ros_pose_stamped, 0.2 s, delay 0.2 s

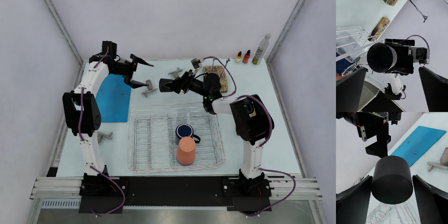R 422 15 200, 44 89 10, 70 -27 -66, 63. L 456 118 217, 25 -81 -53, 63 -28 73, 86. Camera -177 1 952, 51 3 -86, 1 -100 -3
right_pose: {position: {x: 0.4219, y: 0.0146, z: 0.1999}, orientation: {x: -0.658, y: -0.131, z: -0.451, w: 0.589}}
right_gripper: {position: 0.0634}
left_pose: {position: {x: 0.4563, y: 0.1178, z: 0.2170}, orientation: {x: 0.799, y: 0.359, z: -0.057, w: 0.479}}
left_gripper: {position: 0.0860}

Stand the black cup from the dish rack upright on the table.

right_pose: {position: {x: 0.4296, y: 0.0141, z: 0.2490}, orientation: {x: -0.589, y: -0.075, z: -0.514, w: 0.618}}
right_gripper: {position: 0.0483}
left_pose: {position: {x: 0.4594, y: 0.0900, z: 0.2431}, orientation: {x: 0.767, y: 0.355, z: -0.086, w: 0.528}}
